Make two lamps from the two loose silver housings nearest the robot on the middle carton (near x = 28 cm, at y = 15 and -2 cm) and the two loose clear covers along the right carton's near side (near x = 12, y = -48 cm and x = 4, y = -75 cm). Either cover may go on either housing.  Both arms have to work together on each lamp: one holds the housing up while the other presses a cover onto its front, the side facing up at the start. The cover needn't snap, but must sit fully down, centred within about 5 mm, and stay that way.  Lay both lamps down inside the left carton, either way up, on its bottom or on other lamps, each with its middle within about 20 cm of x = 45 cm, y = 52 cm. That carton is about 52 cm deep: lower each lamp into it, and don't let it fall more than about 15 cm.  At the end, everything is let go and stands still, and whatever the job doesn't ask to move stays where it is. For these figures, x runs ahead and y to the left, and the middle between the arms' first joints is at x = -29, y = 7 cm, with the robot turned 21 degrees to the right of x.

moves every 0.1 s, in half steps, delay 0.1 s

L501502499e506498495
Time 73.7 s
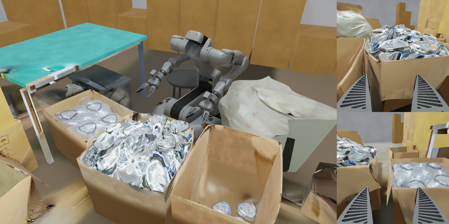C534 R451754680437536431426500567119e570701787 L548754593437538432427502569119e656699711

L507504496497504497500e524490476
L515504489497506494500e544480450
L516504485496510493500e561468424
L514498477495514491500e566460403
L507488469493514490500e563452384
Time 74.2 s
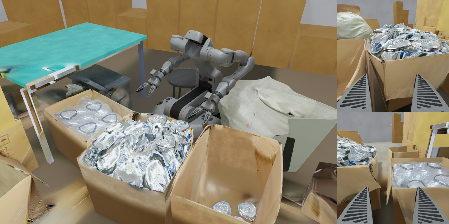C534 R451754680437536431426500567119e570701787 L552754589436538434430507571119e664694700

L492476461493514493500e553448371
L477466459492516497500e540448365
L463458458490516498500e523448367
L454454464493514498500e509452376
L449456473494512500500e498460397
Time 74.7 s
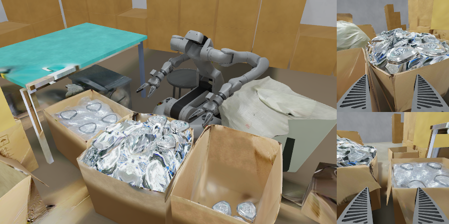C534 R451754680437536431426500567119e570701787 L549745577431536438439515577119e674682671

L456464484496510501500e493472420
L471478491e494482452
L487494498e497494479
hold
hold
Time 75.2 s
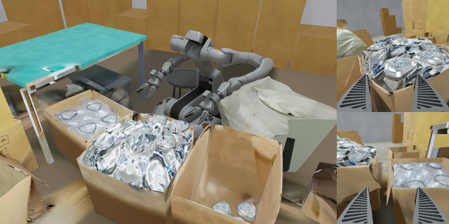C534 R451754680437536431426500567119e570702787 L541738573427534441443517580119e674677656

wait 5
R493502495504496499500 L499500499
R485504492506494497500 L499500499501502501500
R470506479512486495500 L497500497503508503500
R456512469519480494500 L497498497501510504500
R447508459522476494500 L500502494503510506500
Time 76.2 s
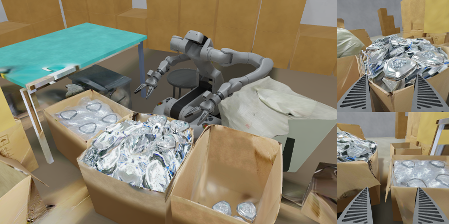C534 R446757679443544431422497562119e560713786 L541739573425534444445515582119e674676655

R440506454523474493500 L497502494503512506500
R436504453523472493500 L499500493501512504500
R432504454524472494500e246558454 L496498493501514504500
R428504459526472496500e245486492 L495498494504514504500
R424506466527474497500 L495498494503512506500
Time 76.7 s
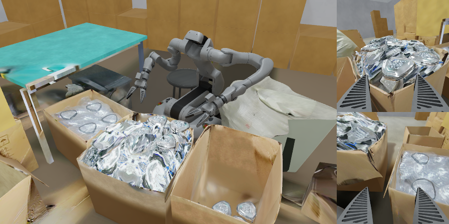C534 R434761669465563431409494541119e508739776 L541740572418533453454511588119e673676655

R417510470530472497500e288402500 L496498496503514506500
R414508473530474497500 L496500496503514506500
R421504469526474496500 L496498493503512506500
R418500469524474497500e363354470 L495498494503512506500
R412496469526476498500e378358448 L494498497503514506500
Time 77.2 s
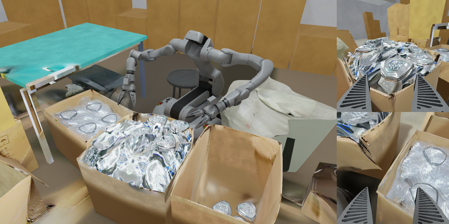C534 R420769661488581443401496515119e463719773 L540740570412530463464507593119e672677651

R400484469525478501500 L494498497503514506500
R393476459523474501500e418450380 L493500495503514506500
R386474452523470498500e427462356 L493500495501514504500
R390488456520466501500e440468368 L495498494501512504500
R397498463517464507500e456470386 L496496496504512504500
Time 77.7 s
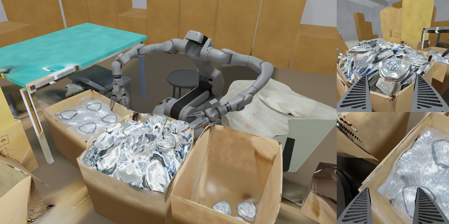C534 R406776658502591459400500496119e445703757 L539741569407527474474504597119e671679646

R419490470510472508500e472474421 L496496498503510503500
R448488475497482508500 L496498498500506503500
R468512494495486507500 L496498501500506503500
R478530509501488504500 L497498500500506503500
R484530509503490503500 L497496500
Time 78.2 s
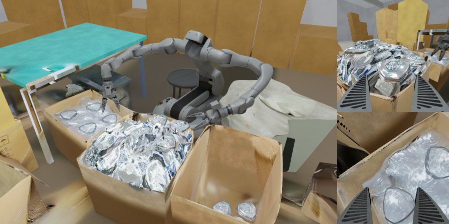C534 R391779655505594465403496476119e440700744 L539741568405526481481502598119e669680642

R488522505500490503500 L497496500501504501500
R490514504500492503500e497490503 L496498501
R493514507e496488504 L497498500
R485498498497498503500
R489502499497496503500 L500500500501504501500
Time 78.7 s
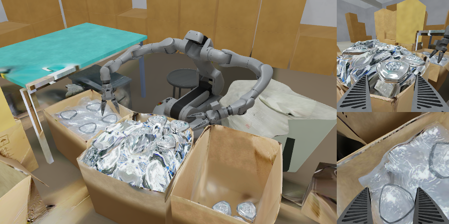C534 R389784657505594467405495470119e440700743 L538741568405525483482501598119e668681640

R493508504
R494512505500496500500
R494512505
R499508501
R500504503e497490503
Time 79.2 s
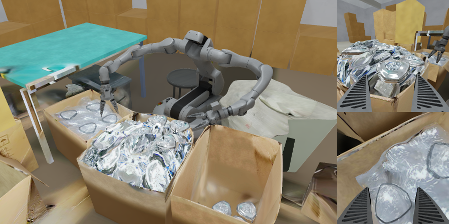C534 R387785657506594465406494468119e440700743 L538741567404525484484501599119e668681640

R501504501e498490504
R493490495
R497494497
hold
hold
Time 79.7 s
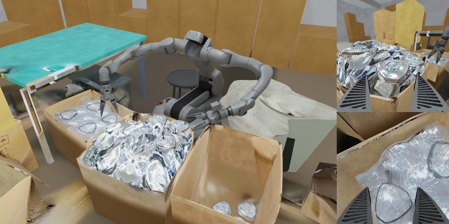C534 R387786657505594466406494467119e440700743 L538741567404525484484500599119e668681639

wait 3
R500510497 L492504500
R500516497 L482508498
R503534494 L466516493500502500500
R506548492 L455520489
R507534493 L469508490
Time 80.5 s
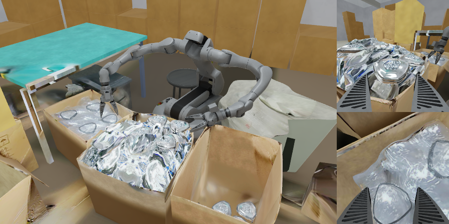C534 R386790657505594466406493467119e440701742 L534745568404525486485499599119e666682636

R506532495500500500500 L476500492
R503536494 L476504492
R507534496 L478502493
R507528499 L481500493
R504526502 L483500493
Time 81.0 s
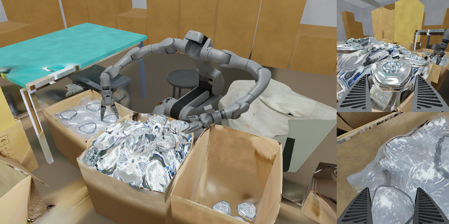C534 R387797656504594465406492468119e441704740 L527746566404525486485500599119e662683630

R503524503 L485498495
R504518502 L490498495
R503512506 L492500497
R502510509e497492503 L490502495
R501510510e497492503 L490502495
